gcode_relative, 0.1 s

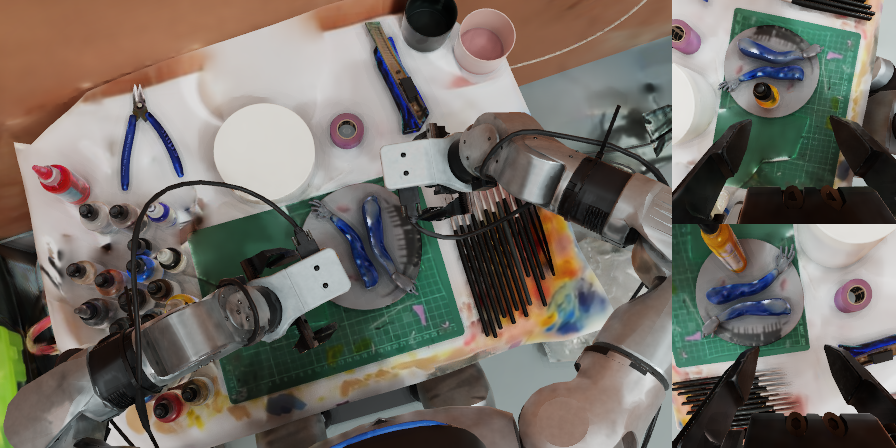R 284 -129 57, 7 40 -91, 99 -15 1, 70. L 195 27 70, 8 -48 -87, -98 -18 1, 82. Camera 140 13 866, 15 -4 -99, -28 -96 0

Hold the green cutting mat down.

T1 G91 G1 X-3.6 Y-1.1 Z-0.6 A-0.3 B0.1 C0.9 S69.8
T2 G91 G1 X-0.2 Y0.1 Z-1.4 A0.5 B0.0 C-0.1 S82.2
